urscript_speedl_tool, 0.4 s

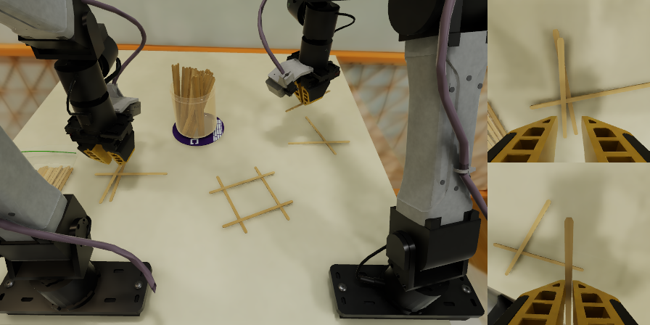R 145 375 552, 1 100 -1, -60 2 80, 4. L -232 407 394, 0 100 -2, 99 -1 -14, 20. Camera 454, 2 72 69, 100 -3 0

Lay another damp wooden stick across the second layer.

speedl(in_tool([0.000, 0.000, 0.000, 0.00, 0.00, 0.00]), a=5) # right
rq_move(251) # right
speedl(in_tool([0.000, -0.001, 0.004, 0.00, -0.01, -0.01]), a=5) # left
rq_move(201) # left
